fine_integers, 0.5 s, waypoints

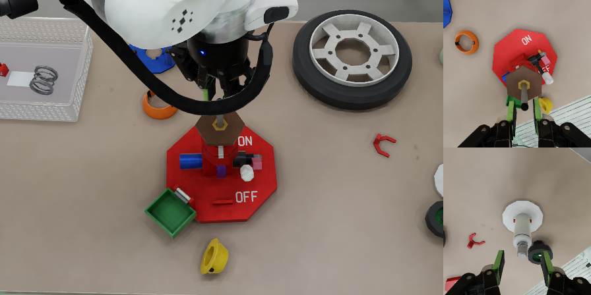R 387 -449 132, -12 23 -97, -88 -47 0, 51. L 396 8 248, 0 0 -100, -45 -89 0, 23. Camera -13 -8 861, 47 2 -88, 2 -100 -1
38713,-44906,13192,-25596,15348,3359,5070,39568,804,24762,30540,-7214,25,2291

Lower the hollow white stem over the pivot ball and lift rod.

38306,-44124,10053,-25588,15353,3356,5112,39566,806,24784,30527,-7219,46,2324
